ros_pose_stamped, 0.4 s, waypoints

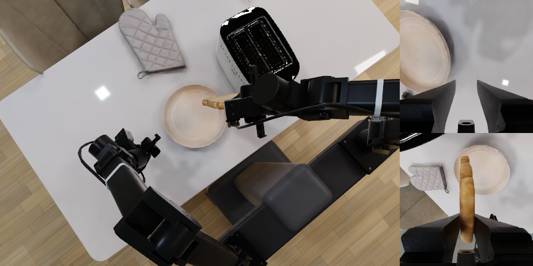R 310 -16 291, 49 32 -81, -82 48 -30, 15. L 374 251 120, -1 -35 -94, -6 94 -35, 31. Camera 262 149 977, 7 -6 -100, -65 -76 0
right_pose: {position: {x: 0.3103, y: -0.0163, z: 0.2914}, orientation: {x: -0.510, y: 0.804, z: 0.004, w: 0.306}}
right_gripper: {position: 0.0155}
left_pose: {position: {x: 0.3735, y: 0.2506, z: 0.1196}, orientation: {x: 0.028, y: -0.984, z: 0.176, w: 0.008}}
left_gripper: {position: 0.0313}

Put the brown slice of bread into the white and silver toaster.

right_pose: {position: {x: 0.3377, y: -0.0672, z: 0.3345}, orientation: {x: -0.303, y: 0.923, z: 0.015, w: 0.237}}
right_gripper: {position: 0.0000}
left_pose: {position: {x: 0.3742, y: 0.2500, z: 0.1215}, orientation: {x: 0.025, y: -0.984, z: 0.178, w: 0.005}}
left_gripper: {position: 0.0322}
